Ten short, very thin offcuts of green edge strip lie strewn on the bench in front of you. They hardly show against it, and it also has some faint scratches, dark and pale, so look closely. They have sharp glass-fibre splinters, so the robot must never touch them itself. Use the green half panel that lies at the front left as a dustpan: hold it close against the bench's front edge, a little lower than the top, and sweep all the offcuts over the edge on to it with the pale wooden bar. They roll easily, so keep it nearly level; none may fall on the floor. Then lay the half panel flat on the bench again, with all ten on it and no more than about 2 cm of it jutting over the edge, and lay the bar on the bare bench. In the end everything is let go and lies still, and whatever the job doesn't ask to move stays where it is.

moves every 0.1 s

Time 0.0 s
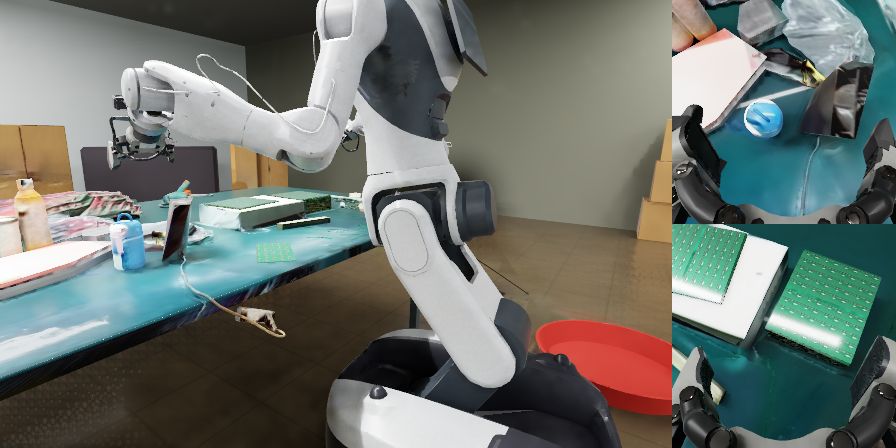C511 R485512666421556524529500596121e584507598 L385511492452559565580500560121e490496448

R498504490499496495500 L513500496495500496500
R496509479498491491500 L525501493489501492500
R494509473498488488500 L534499491485502491500e508480461
R495511472499488487500e506491528 L537500490484502490500e507474456
R494511472499488487500e508487533 L540503488483503489500
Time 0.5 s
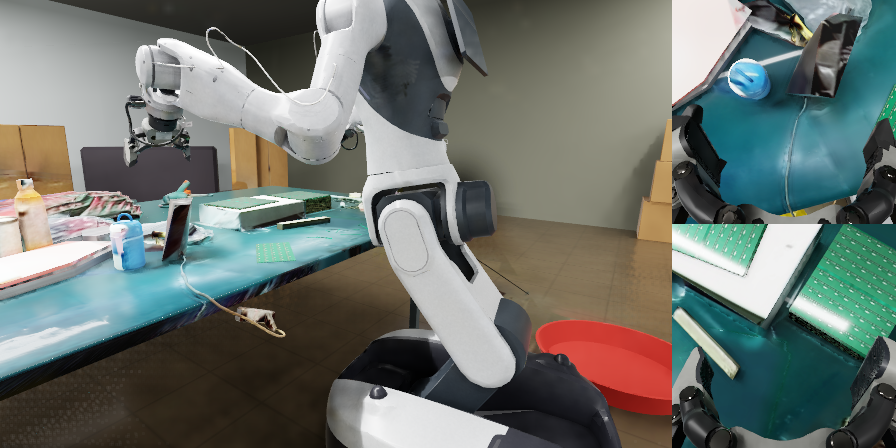C511 R483517654429570509514501599121e584505605 L399511487463578551580499560121e493489435

R496513472499487486500 L540503489483503489500
R495513472499488486500 L544504490484503489500e504471467
R493512472499488487500e493486531 L548506490484503490500e506457457
R492513470499487487500e493483534 L553516490486503491500
R495516474501487486500 L555521493489502492500
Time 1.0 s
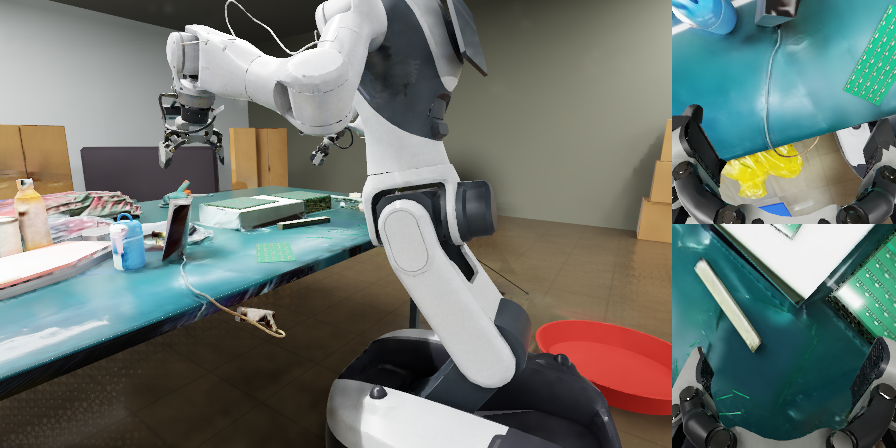C511 R480524639448585493492503600121e581499619 L422515482479593530582500557121e498477421

R492517472501487486494 L553527498494501496500e537488485
R490518471501487487494e482475536 L551531501e545488487
R491520473503487487492e477474533 L551537503502501500500
R490522473503487487495 L550538504504500501500
R487523471504486487491 L550539506505500501500e560488503
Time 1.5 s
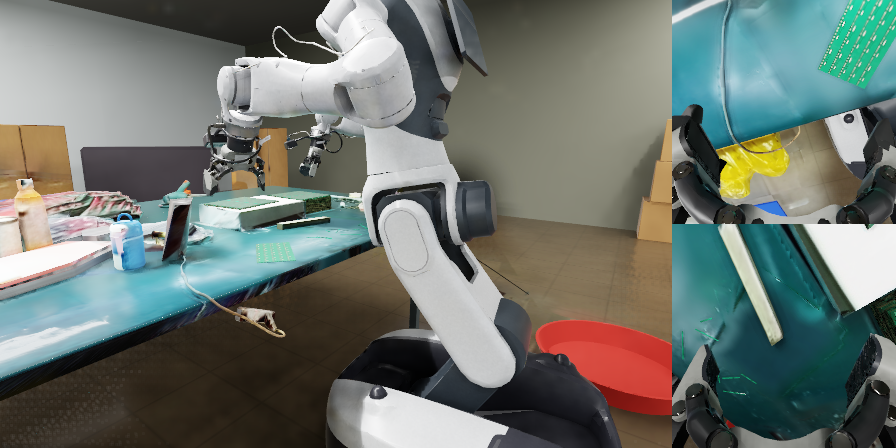C511 R475535623472595485471506595111e570489631 L445531483477593530583502556121e522473419

R485523469504486488493e458482512 L550538507505500501500e556483505
R484524468504486489490 L551539505504500501500
R483525469505486489493 L551539506505500501500
R483526466504486489489e449487493 L551538507505500501500
R483525467504486489493 L550539505505500501500
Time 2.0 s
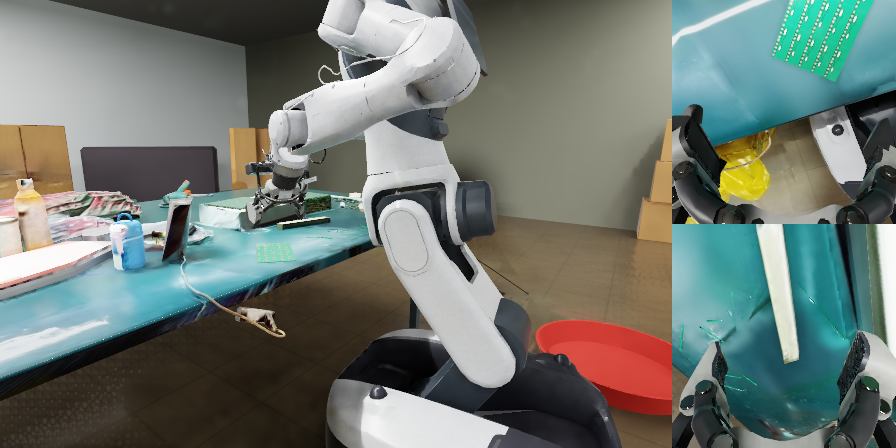C511 R468548607495599487450509586097e549483632 L467549487472588538583502556121e545465423

R485521473504488490491 L541531505504500500500
R487518474503490492495e460490481 L533525502502499499500
R492509486502494496500 L517513502
R496502496501497499500 L508506500
hold
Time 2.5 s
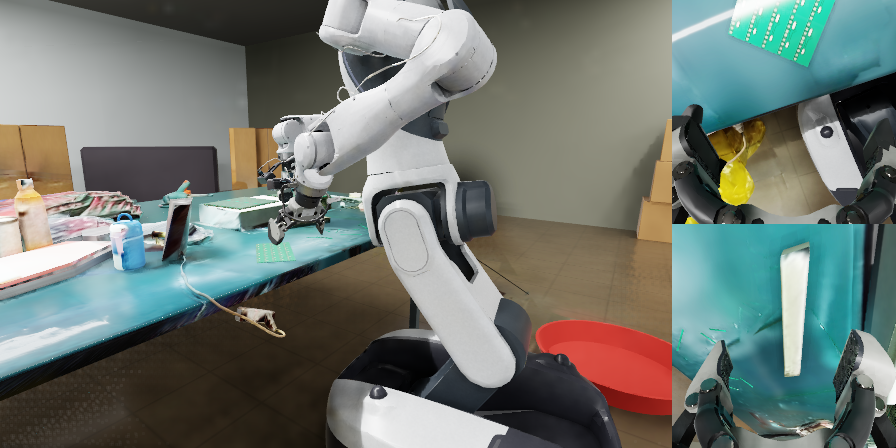C511 R464554599505599491441511580091e536481627 L478557487472587541583500556121e552461425

hold
hold
R507508505498500500488
R514516510496501500488
R523525518496502499477
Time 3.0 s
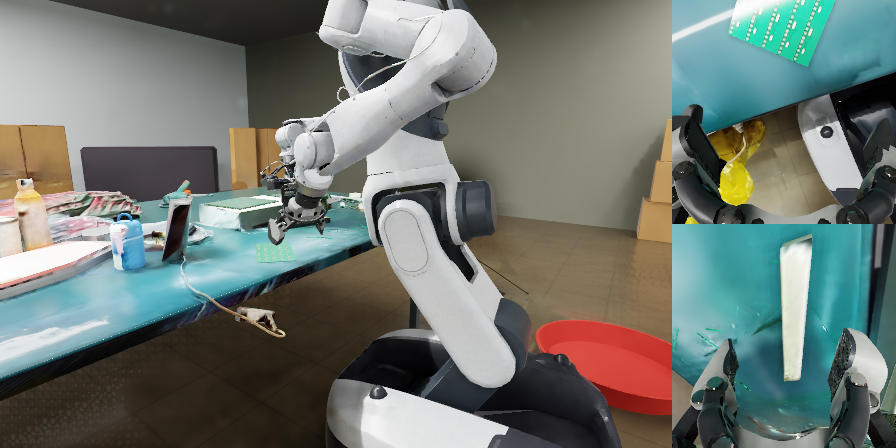C511 R467558602505599487441513580078e538481628 L478557487472587541583500556121e552461425

R525528520495502499483e520495518
R520526516496501499483e513493515
R514522517499501499491
R506520508500501500491
R504521503500500499495
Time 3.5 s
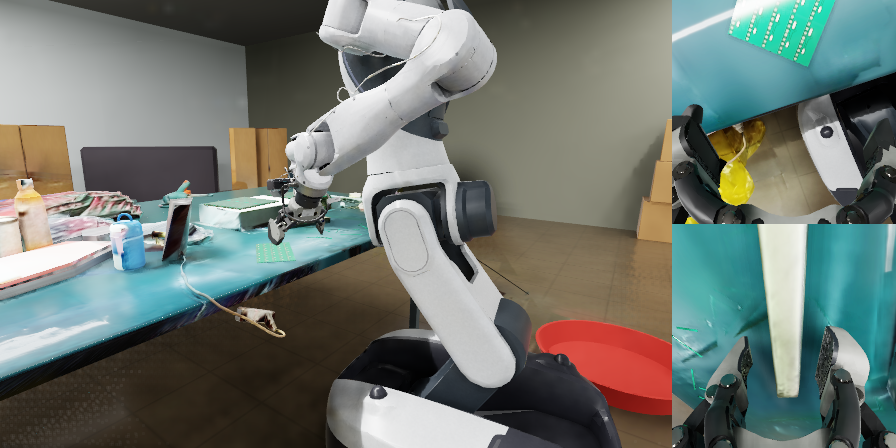C511 R474569607505598482443517580056e543481632 L478558487472587541583500556121e552461425

R503514500
R501505498
hold
hold
R500501499500500500460
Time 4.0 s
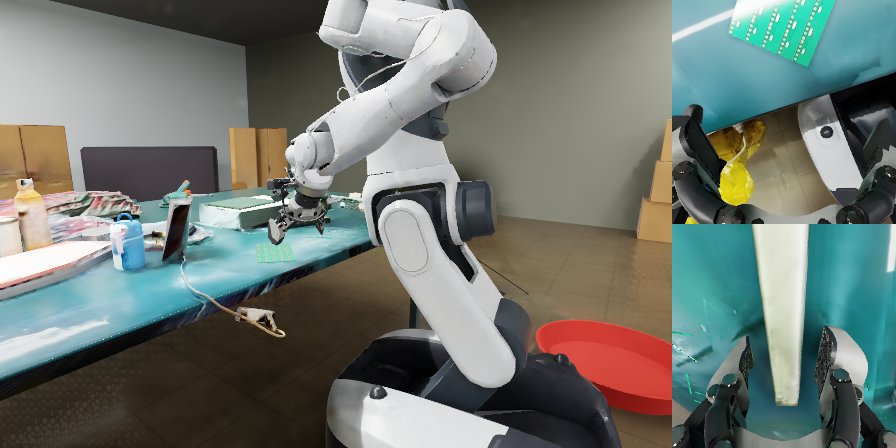C511 R474572607506598482442518580049e543482631 L478557487472587541583500556121e552461425

R500501499500500500460
R500500500500500500470
R500500500500500500487
R500500500500500500487
R500500500500500500487
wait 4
R500487500
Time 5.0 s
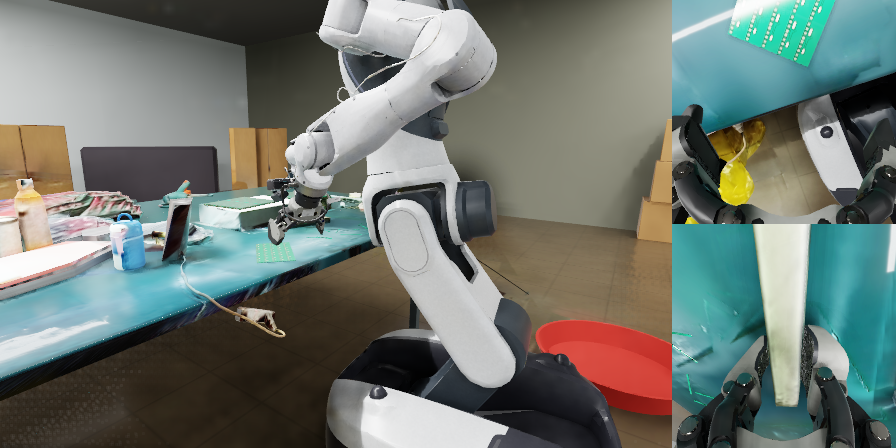C511 R474571607506598482442518580027e542481631 L478558487472587541583500556121e552461425

R500474500
R492472487500504501490
R486478473501507501490e488491501
R482489454500508501490e479496490
R478496447500508502490
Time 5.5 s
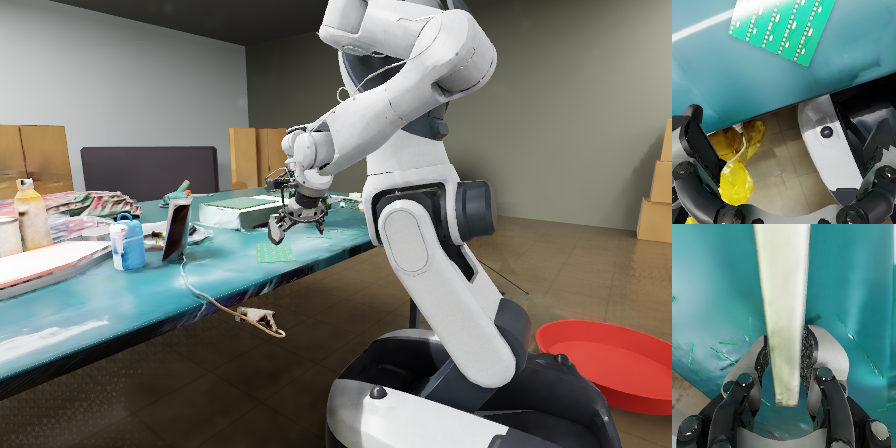C511 R470563598504598483451517585027e540479631 L478558487472587541583500556121e552461425

R479500441499509501490
R480502440499509500490
R480502440499509500490
R479502440499510500490
R479502441499510500490
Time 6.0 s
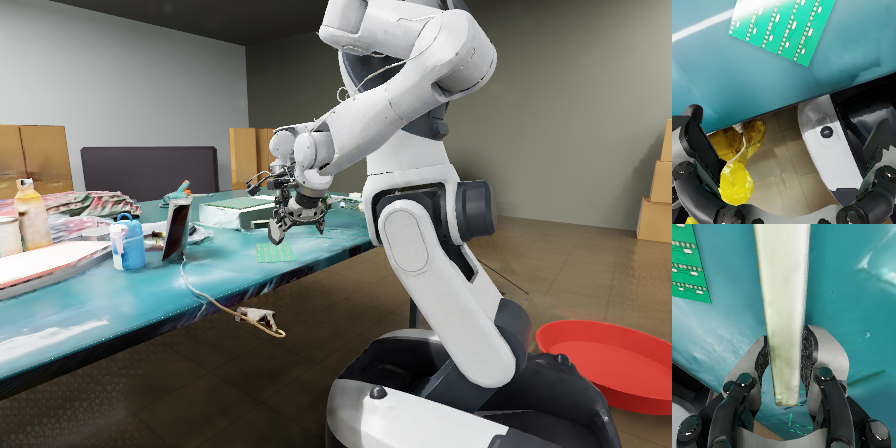C511 R459564568500598482470517594027e527483614 L478558487472587541583500556121e552461425

R480501441499510500490e475499458
R484500451500507500490e480497465
R487499463501505501490
R492499481500503501490
R498500492
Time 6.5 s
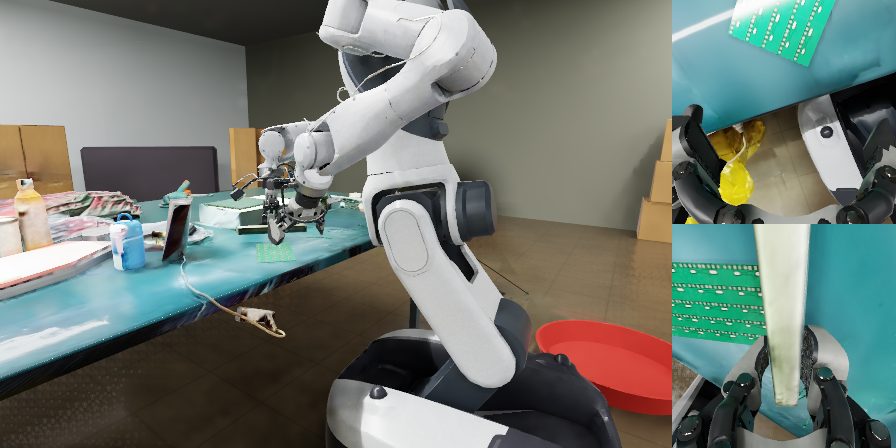C511 R453564550498598482480517596027e519483600 L478558487472587541583500556121e552461425

hold
hold
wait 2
R500508499
R500517500
R502519500
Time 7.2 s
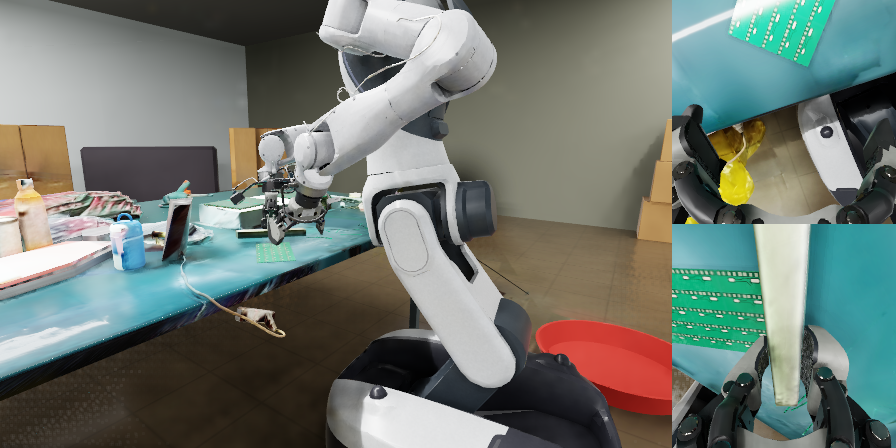C511 R452568550497598481480518596027e519484598 L478558487472587541583500556121e552461425

R502517500
R502510494500499499514
R503505490501499499508
R503501486500497500506
R505500485500495500500
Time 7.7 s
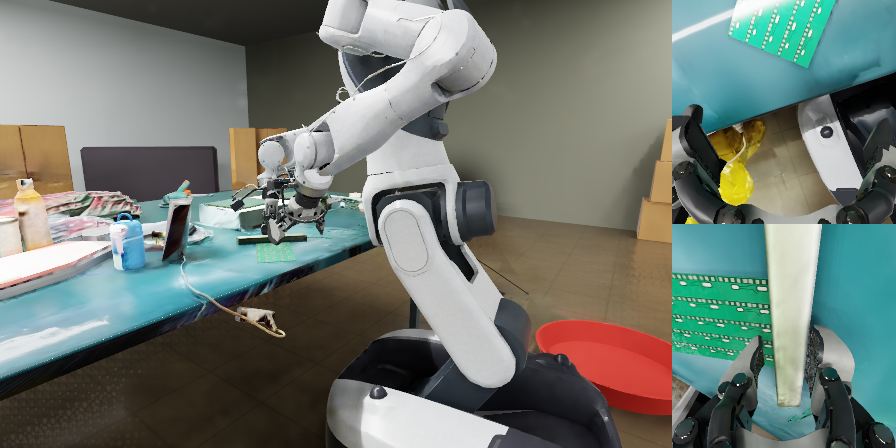C511 R453572547498598481478518596036e519485594 L478558487472587541583500556121e552461425

R505501486500494500500
R505501485500493500500
R506501486501493500500
R507500486501493499500
R507500486500493499500
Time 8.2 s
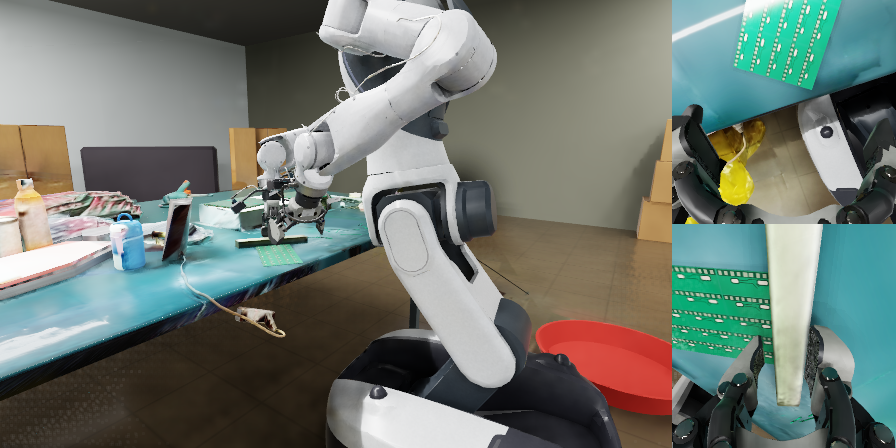C511 R455572540500598482468517593036e518484590 L478558487472587541583500556121e552461425

R506501486500493500500
R507501487500493500500
R508501487500493500500
R508501487500493499500
R509500486500493499500e496496493
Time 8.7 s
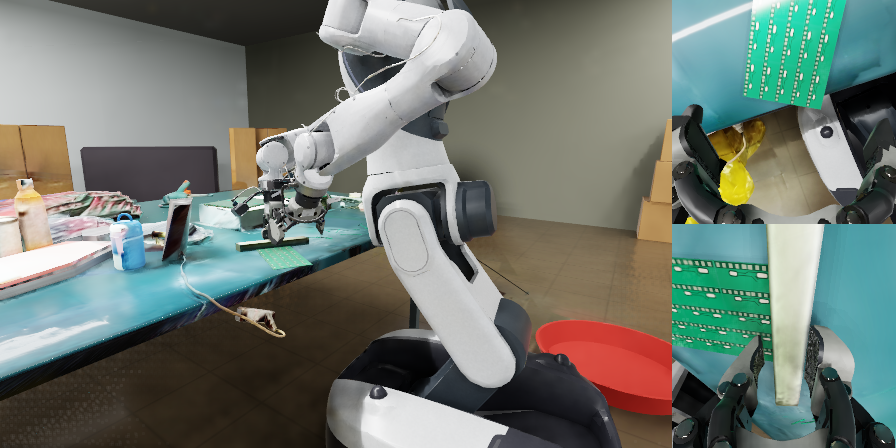C511 R457572534502598481457518589036e517484587 L478558487472587541583500556121e552461425

R509500486501493500500
R506500489501493501500
R507499487500493500500
R508500487500493500500
R509501488501493500500
